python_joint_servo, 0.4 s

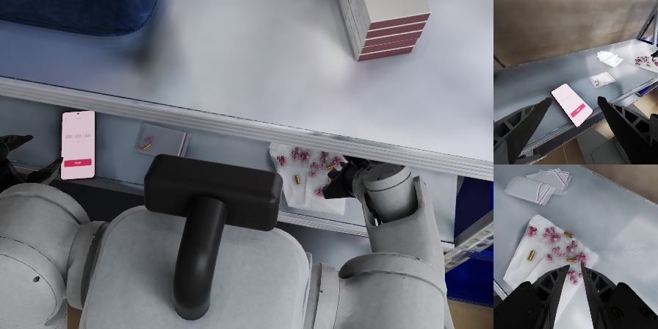R joints -103 -62 77 -100 -5 42 31, 364 -171 27, 43 31 -85, 62 -79 2, 25. L joints 121 -84 -142 -102 6 8 -73, 254 399 139, 74 -33 -59, -41 -91 0, 82. Camera -87 -63 1232, 33 6 -94, 19 -98 0
right.servo_j([-1.796, -1.084, 1.351, -1.739, -0.085, 0.736, 0.539])
right.gripper.move(0.025)
left.servo_j([2.119, -1.458, -2.475, -1.777, 0.110, 0.133, -1.282])
left.gripper.move(0.082)

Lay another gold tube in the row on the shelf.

right.servo_j([-1.825, -1.169, 1.380, -1.730, -0.076, 0.727, 0.465])
